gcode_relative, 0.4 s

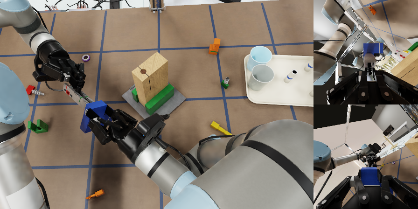R 420 157 238, 67 74 6, 55 -45 -71, 55. L 502 217 244, -76 -65 8, 44 -60 -67, 17. Camera 170 -22 809, 41 3 -91, -2 -100 -4

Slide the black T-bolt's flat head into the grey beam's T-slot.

T1 G91 G1 X0.0 Y0.0 Z0.0 A0.0 B0.0 C0.0 S13.3
T2 G91 G1 X-2.2 Y-3.1 Z0.5 A0.0 B0.0 C0.0 S0.0
